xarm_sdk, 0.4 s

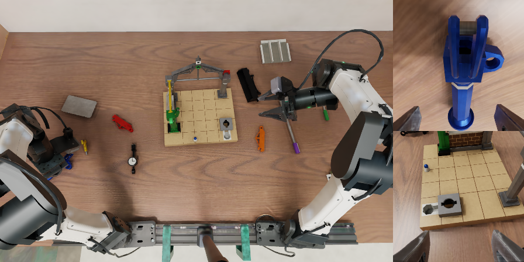R 367 -173 138, 4 86 -51, 100 -7 -4, 50. L 200 487 50, -23 26 -94, -68 -73 -3, 61. Camera 62 32 784, 33 -1 -94, 0 -100 0
right.set_servo_cartesian([367.1, -173.5, 138.0, -176.0, -59.1, 82.6])
right.set_gripper_position(459)
left.set_servo_cartesian([200.4, 487.1, 50.1, -178.0, 20.1, -42.4])
left.set_gripper_position(560)

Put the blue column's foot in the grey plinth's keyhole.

right.set_servo_cartesian([372.5, -178.8, 143.7, -179.0, -59.9, 84.2])
right.set_gripper_position(461)
left.set_servo_cartesian([194.8, 488.3, 27.7, -179.2, 19.8, -43.3])
left.set_gripper_position(549)
